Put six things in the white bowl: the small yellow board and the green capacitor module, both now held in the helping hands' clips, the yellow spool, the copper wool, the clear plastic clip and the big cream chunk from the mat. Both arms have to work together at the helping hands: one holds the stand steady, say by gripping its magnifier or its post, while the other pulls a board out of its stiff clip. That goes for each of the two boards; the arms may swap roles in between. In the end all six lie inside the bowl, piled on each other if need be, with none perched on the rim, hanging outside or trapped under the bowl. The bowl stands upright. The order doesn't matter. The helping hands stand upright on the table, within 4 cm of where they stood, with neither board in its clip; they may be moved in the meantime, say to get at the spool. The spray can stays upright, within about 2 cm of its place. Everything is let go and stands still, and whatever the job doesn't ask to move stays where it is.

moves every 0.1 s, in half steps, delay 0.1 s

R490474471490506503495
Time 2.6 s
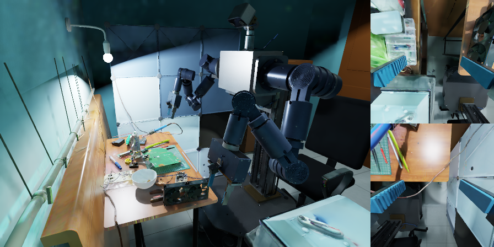C520 R474619599476597490465501594092e508595645 L528619390478597490463501593092e589597392

R478448439482514508495
R473442428479516509492e445476463
R475442429479514509492e445466475
R486466463489506507500
R495490492
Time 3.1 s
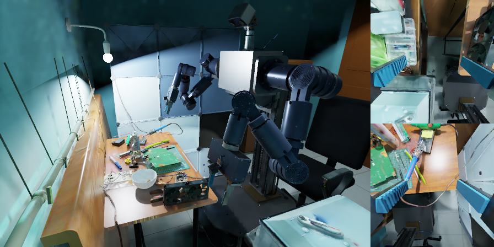C520 R468606584467592479476513596082e500592637 L528619390478597490463501593092e589597392

hold
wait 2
R497500490498502499500e500502496
R487504465492506497500e497502484
R473510435486512497500e496504471
R462514407484518498500e495504456
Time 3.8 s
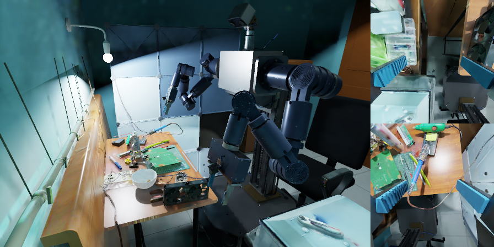C520 R466608577468592476481519596081e498592633 L528619390478597490463501593092e589597392

R453516385482520498500e492502442
R445518371479522499500e493502433
R441518361478524502500e497500428
R441516354480522508500e496496424
R443514353481518510500e499492421
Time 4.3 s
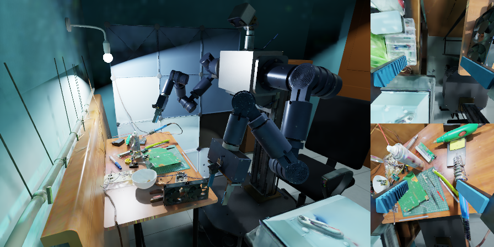C520 R450613541461586467502537593081e497592616 L528619390478597490463501593092e589597392

R448510359483516513500e503490422
R457504367486512516500e506488426
R465498376487506519500e508486433
R474492392487504519500e508488443
R483490413490502516500e509488452
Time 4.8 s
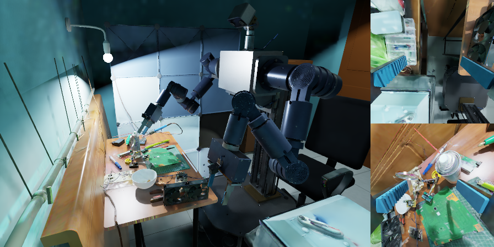C520 R439615507445573460505550586081e498589598 L528619390478597490463501593092e589597392

R490490435493500512500e507490464
R495492462495500507500e503494480
R499498487e503498492
hold
hold
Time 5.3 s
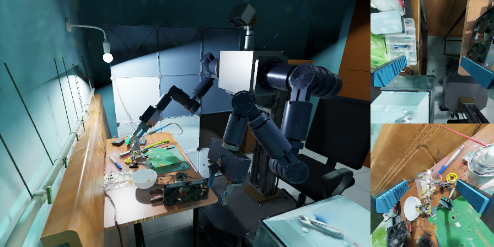C520 R437613498441569458502553585081e499587591 L528619390478597490463501593092e589597392

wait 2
R491508490e500498496
R472528473e497490484
R457542465499500502500e497486480
R467532473e497488484
R487512489e498496493
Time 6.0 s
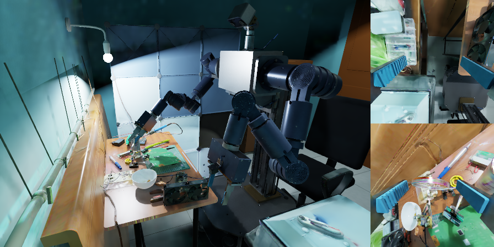C520 R430620492440568458502553585081e499586589 L528619390478597490463501593092e589597392

hold
hold
hold
hold
R500500500500498500460 L497492503500502500460
R500500500500500500460 L493486506499504502460
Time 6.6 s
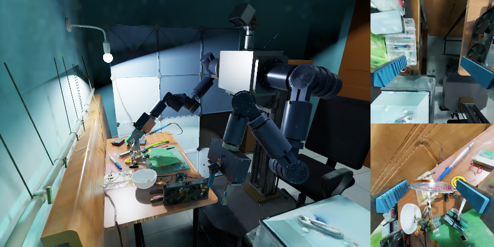C520 R430621491440568458501553584062e499585588 L528619390478597490464501593073e588596391

R500500500500500500460 L493486506499504502473
R500500500500500500460 L496488505499504502490e504480467
R500500500500500500460 L494488504499504502500e509476459
R500500500500500500460 L495490502500506500500
L496490505
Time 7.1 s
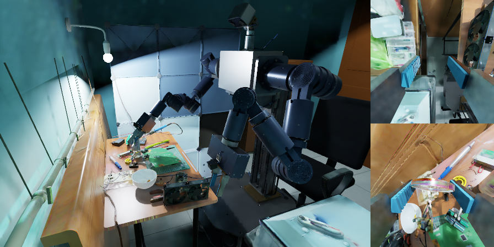C520 R430621491440568458501554584058e499585588 L527616392477597491468501595047e588592386

L496492505499502502500e506482472
L497492503e511476464
L498492499500504500500
L497494501
L497496503
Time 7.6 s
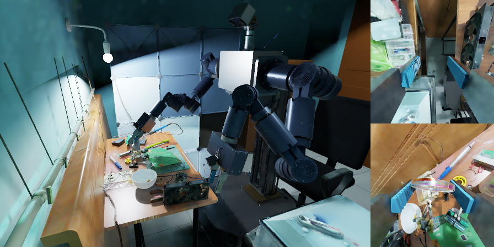C520 R430621491440568458501554584058e499585588 L526614393476597492470500595047e588588381

L497496503e510474467
L499494502499502502500e515468459
L500494500
L497496501
L497496501e505480481
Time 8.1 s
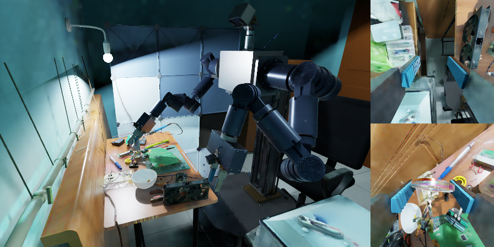C520 R430621491440568458501554584058e499585588 L525613393475596492471500596047e589584376

L497496501500502500500e508476473
L498496499
L499496502
L499496502499502502500
L497496501e507482481
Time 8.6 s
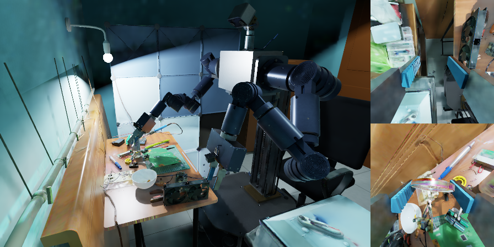C520 R430621491440568458501554584058e499585588 L525612394474596492472500596047e589581373

L497496501e506476479
L498496499
hold
hold
hold
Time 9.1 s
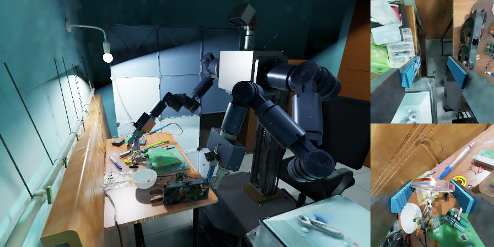C520 R430621491440568458501554584058e498585588 L525611394474596492472501596047e590578371

hold
R496494494500496500490
R492490488500490500490
R488492485500488500490
R487496484500488500490
R490498488500490500490
R490498488500492500490
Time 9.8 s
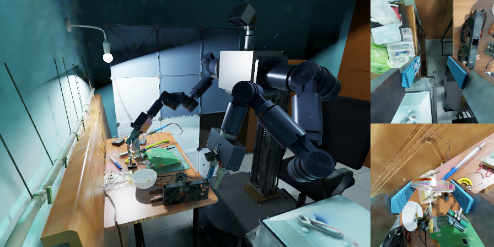C520 R428620488445569452493553584058e496582588 L525611394474596492472501596047e590578371

R490498486499492502490
R492498488499490502490
R495498492500492500490
R493498491500496500490
R493500491500494500490
